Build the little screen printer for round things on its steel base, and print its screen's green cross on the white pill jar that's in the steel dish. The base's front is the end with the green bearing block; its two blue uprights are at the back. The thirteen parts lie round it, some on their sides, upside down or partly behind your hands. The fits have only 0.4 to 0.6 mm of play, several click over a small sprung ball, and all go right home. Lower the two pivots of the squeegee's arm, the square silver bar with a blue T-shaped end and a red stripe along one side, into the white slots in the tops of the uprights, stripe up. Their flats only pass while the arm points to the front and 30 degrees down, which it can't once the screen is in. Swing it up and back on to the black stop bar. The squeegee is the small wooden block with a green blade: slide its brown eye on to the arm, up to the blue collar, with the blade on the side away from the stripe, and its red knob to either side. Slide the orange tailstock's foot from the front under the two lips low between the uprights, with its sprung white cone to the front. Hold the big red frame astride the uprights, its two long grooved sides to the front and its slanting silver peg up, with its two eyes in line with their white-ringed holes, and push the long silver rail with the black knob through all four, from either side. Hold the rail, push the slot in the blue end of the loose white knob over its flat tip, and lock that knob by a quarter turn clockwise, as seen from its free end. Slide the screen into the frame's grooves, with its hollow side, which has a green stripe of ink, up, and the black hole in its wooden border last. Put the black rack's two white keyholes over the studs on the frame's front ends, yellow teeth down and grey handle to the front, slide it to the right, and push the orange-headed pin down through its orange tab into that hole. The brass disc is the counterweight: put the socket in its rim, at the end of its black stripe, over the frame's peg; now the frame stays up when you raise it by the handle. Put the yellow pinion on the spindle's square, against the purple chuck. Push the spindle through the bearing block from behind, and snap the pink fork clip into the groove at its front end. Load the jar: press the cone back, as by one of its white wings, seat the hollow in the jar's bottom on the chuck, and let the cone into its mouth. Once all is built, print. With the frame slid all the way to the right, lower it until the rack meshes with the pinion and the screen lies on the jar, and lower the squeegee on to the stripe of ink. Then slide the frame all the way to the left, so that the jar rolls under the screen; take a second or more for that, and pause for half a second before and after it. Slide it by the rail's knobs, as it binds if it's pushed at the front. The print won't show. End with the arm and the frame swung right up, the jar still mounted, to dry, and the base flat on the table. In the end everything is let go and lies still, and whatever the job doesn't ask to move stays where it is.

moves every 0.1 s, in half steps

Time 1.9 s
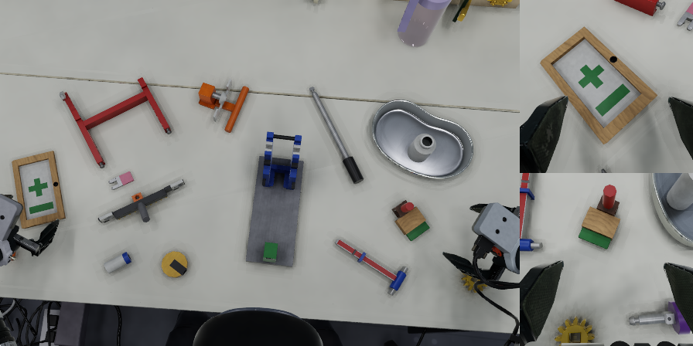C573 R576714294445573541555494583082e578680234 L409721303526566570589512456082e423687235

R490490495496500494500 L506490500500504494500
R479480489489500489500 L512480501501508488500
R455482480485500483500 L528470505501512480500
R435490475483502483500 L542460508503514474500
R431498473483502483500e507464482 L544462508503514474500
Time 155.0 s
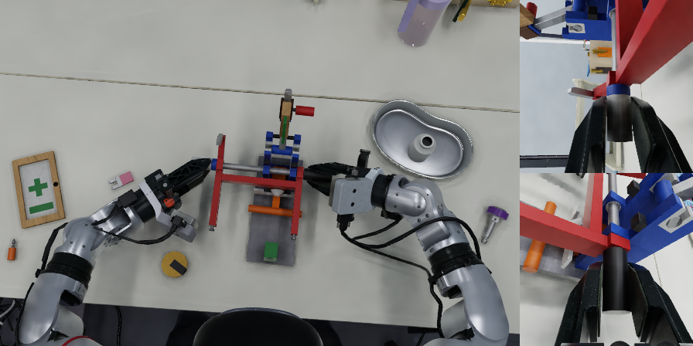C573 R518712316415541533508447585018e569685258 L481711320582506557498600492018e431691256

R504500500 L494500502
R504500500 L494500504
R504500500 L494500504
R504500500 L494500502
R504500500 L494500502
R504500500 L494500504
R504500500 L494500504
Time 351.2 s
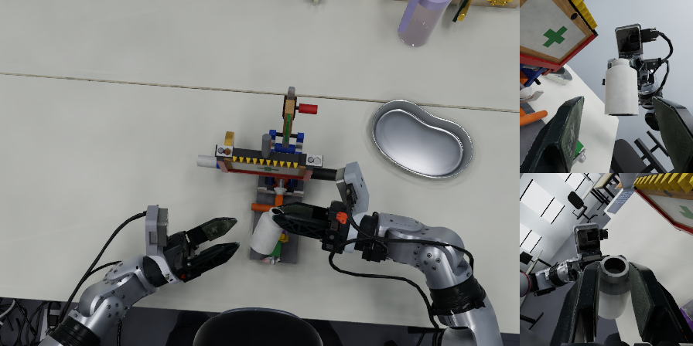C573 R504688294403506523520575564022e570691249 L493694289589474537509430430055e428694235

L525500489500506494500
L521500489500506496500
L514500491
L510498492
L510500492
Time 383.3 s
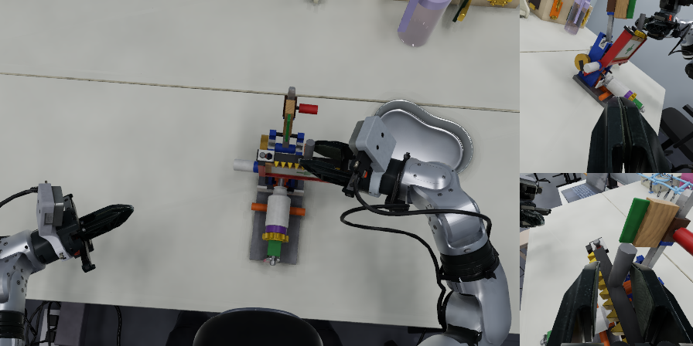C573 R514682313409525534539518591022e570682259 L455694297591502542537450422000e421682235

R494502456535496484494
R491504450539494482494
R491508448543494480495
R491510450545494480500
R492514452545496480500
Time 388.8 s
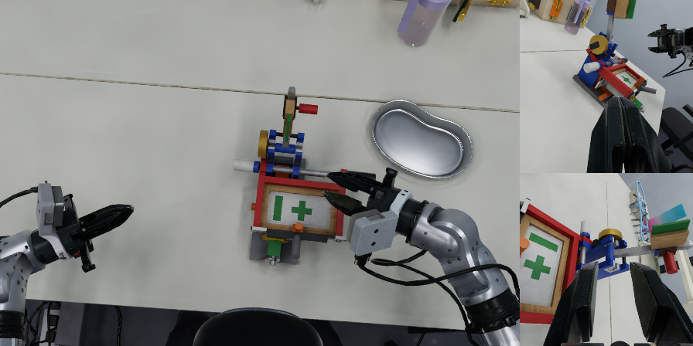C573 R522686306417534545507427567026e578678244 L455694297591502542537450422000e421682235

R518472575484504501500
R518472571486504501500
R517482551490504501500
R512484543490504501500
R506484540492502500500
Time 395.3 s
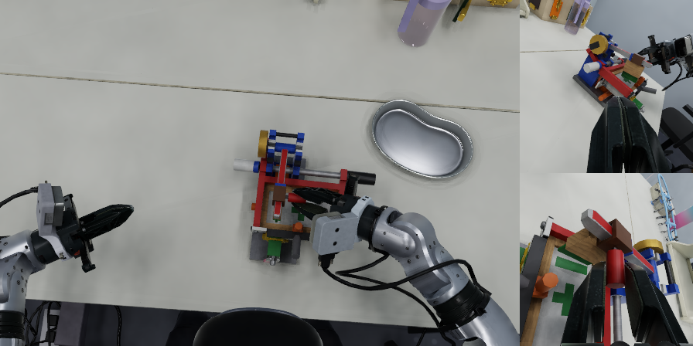C573 R511698303417539540507437577014e574685247 L455694297591502542537450422000e421682235

R502522498
R502520498
R502518498
R502516500
R502512500
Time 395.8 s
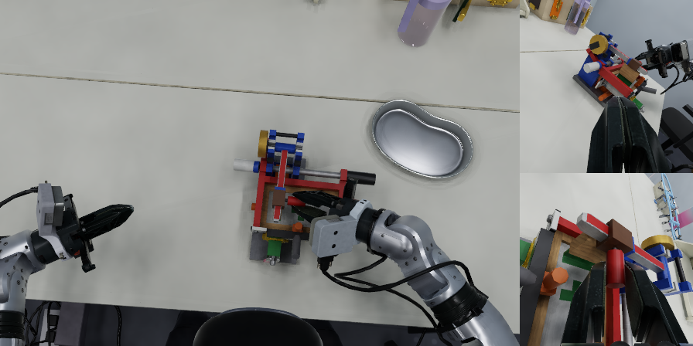C573 R511701302417540540507437577014e574686246 L455694297591502542537450422000e421682235

R502508500
R502506500
R502504500
R502504500
hold
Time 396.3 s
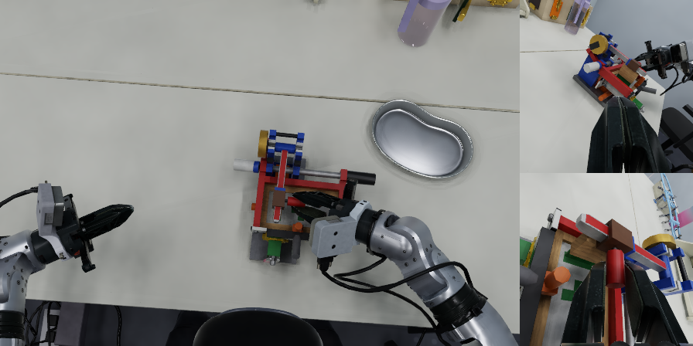C573 R511701302417539540508437577014e574687246 L455694297591502542537450422000e421682235

hold
hold
hold
R500500500498500500514
R500500500500500500512
R500502500498500500507
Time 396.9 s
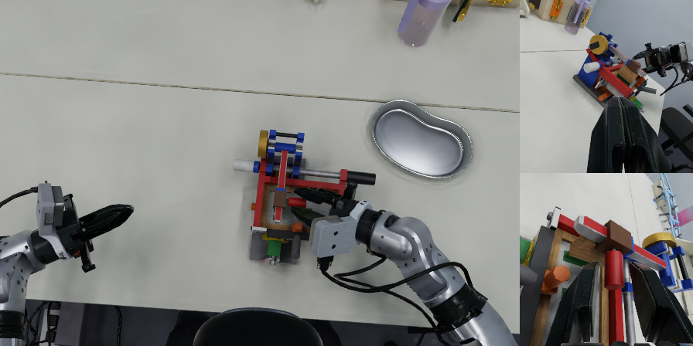C573 R511702303417539540508437577025e574687246 L455694297591502542537450422000e421682235

hold
hold
hold
R502496498
R506494496
R508490494502500500500
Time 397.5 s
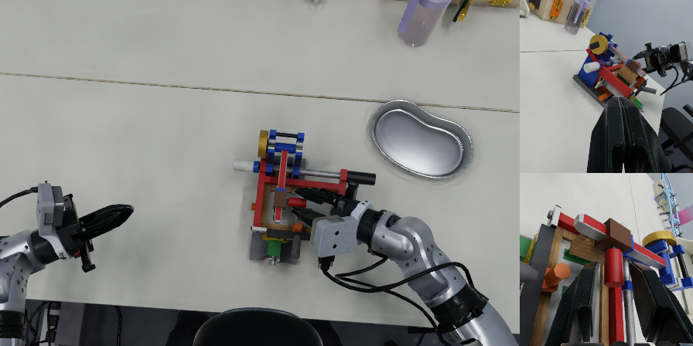C573 R512702302418540541508438578025e574686245 L455694297591502542537450422000e421682235

R508490494
R517486487
R527482483
R533478480
R531472480
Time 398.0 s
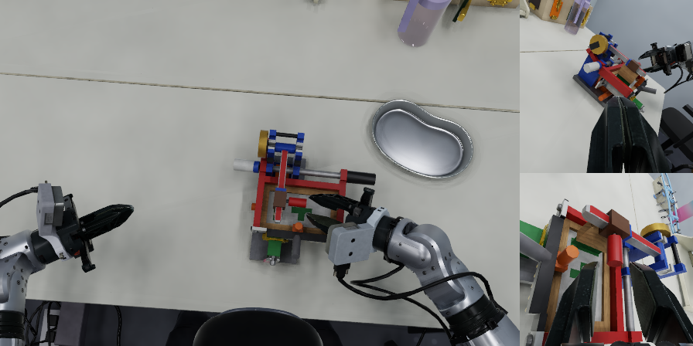C573 R518700299418540541508438578025e577683241 L455694297591502542537450422000e421682235

R548482492500500508500
R564494503499504512500
R565498511499506512500
R563506519499510514500
R565516527495512516500
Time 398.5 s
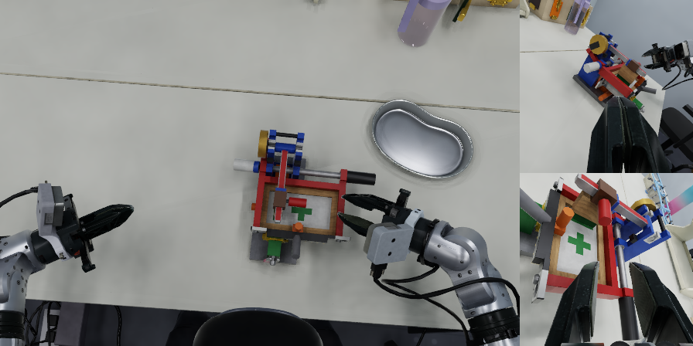C573 R530700301417535543516440578025e577683237 L455694297591502542537450422000e421682235

R561520527495514516500
R562522529495514516495
R556522529495512516495
R554522529495512516494
R539518518495508510494
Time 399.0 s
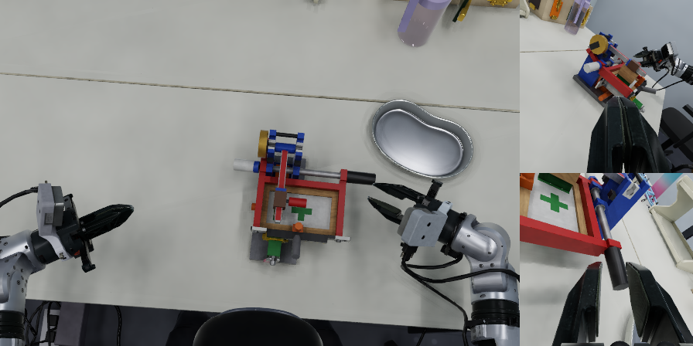C573 R542705307418528550530446579019e574688240 L455694297591502542537450422000e421682235

R529518517494508508494
R519516517496506506494
R515514517498504506494
R513512513498504506495
R513512511498504504495
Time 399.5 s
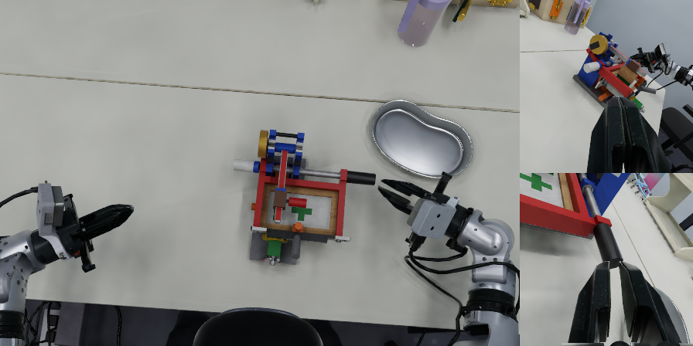C573 R546709311419525553535449579007e571691245 L455694297591502542537450422000e421682235

R511510511498502504495
R509508512498502504495
R508508510
R506506508
R504502504
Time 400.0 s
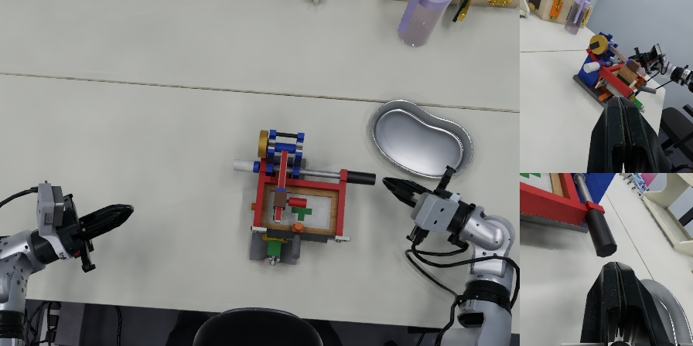C573 R548711313419524554538451579000e569692248 L455694297591502542537450422000e421682235

hold
R500500500500500502507
R498498500
R498496500
R498496500
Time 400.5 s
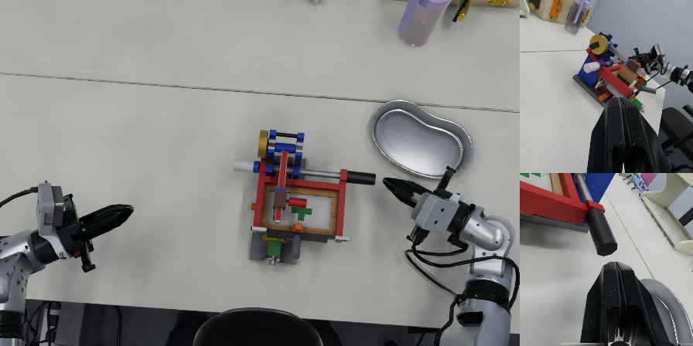C573 R548711313419523554538451579000e569692249 L455694297591502542537450422000e421682235

hold
hold
hold
R494500500500500500490
R488500503
R486502501
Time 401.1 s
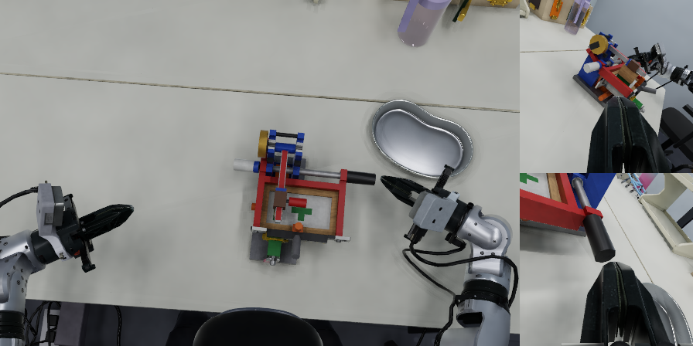C573 R546710314419522554539451578000e569692248 L455694297591502542537450422000e421682235

R488504499
R494506498
R498504498
R496506500
R492504500
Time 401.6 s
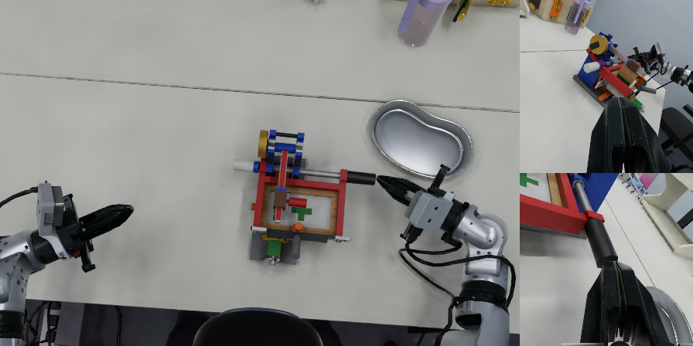C573 R545710314419522554539451578000e569692248 L455694297591502542537450422000e421682235

R488504501
R484506499
R480506499
R480504499
R476504497
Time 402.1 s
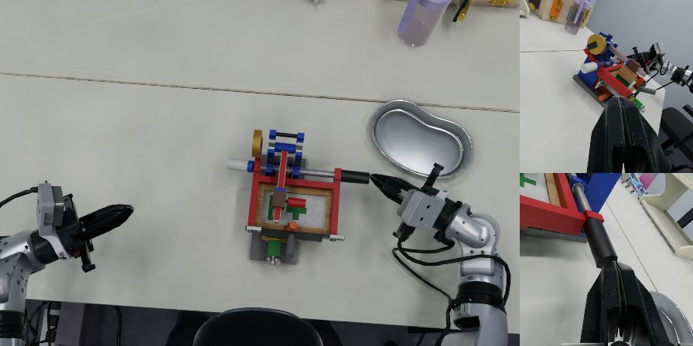C573 R542710315419522555539451578000e570692247 L455694297591502542537450422000e421682235

R476504497
R476504499
R476506499
R474504499
R472504499
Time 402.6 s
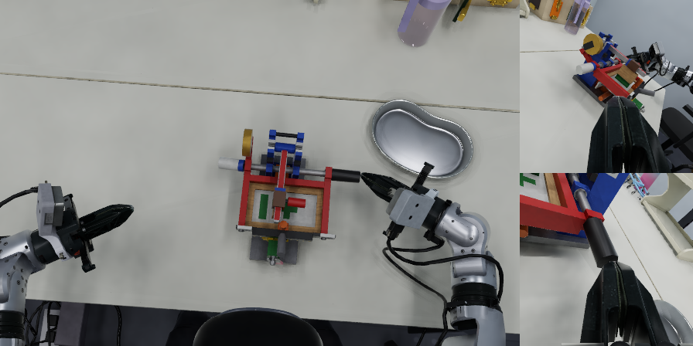C573 R539710315420523555539451578000e570693246 L455694297591502542537450422000e421682235

R470504498
R472504497
R472504497
R470504500
R472504499
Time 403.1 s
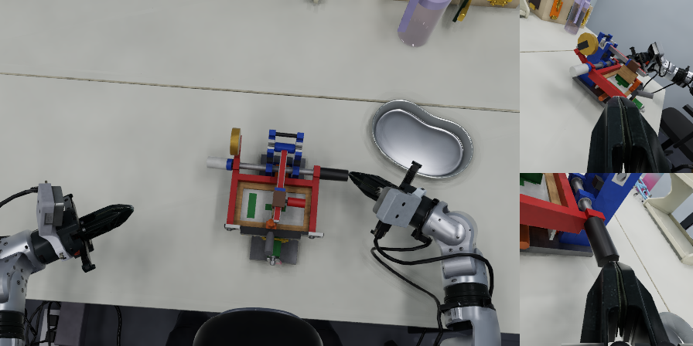C573 R534710315420523555539451578000e569693246 L455694297591502542537450422000e421682235

R472502499
R472502497
R472500497
R474500497
R474500497
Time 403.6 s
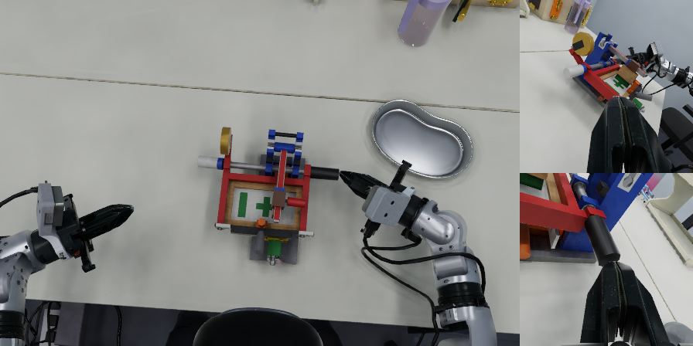C573 R531711316420524555539452578000e569694246 L455694297591502542537450422000e421682235

R474500497
R476500499
R480500497
R486500497
R488498497
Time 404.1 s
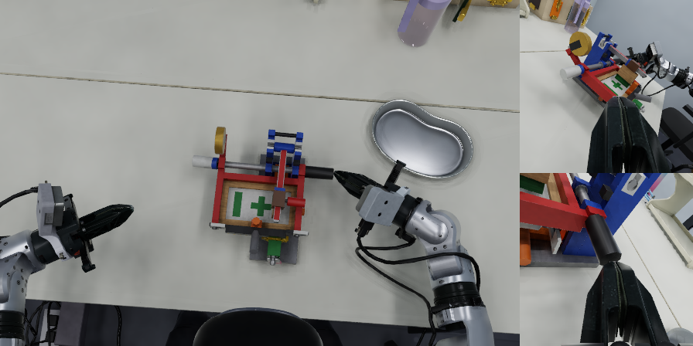C573 R529711316420524555540452578000e568695246 L455694297591502542537450422000e421682235

R488498497
R488498497
R488498497
R496498496
R504498496
